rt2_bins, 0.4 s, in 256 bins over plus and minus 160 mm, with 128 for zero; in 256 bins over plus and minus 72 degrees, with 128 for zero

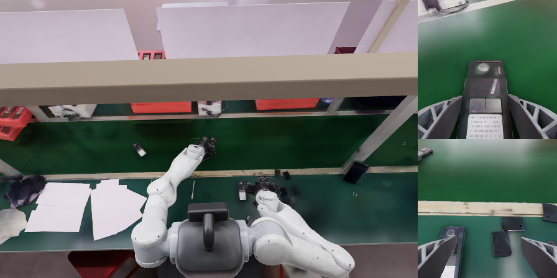R 346 -253 105, 70 1 -71, 2 -100 0, 71. L 658 -3 11, 66 -37 -66, -49 -87 0, 49. Camera -172 -14 1354, 55 1 -84, -2 -100 -2

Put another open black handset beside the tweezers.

0 128 128 128 128 128 128 26 114 136 154 128 128 130 136
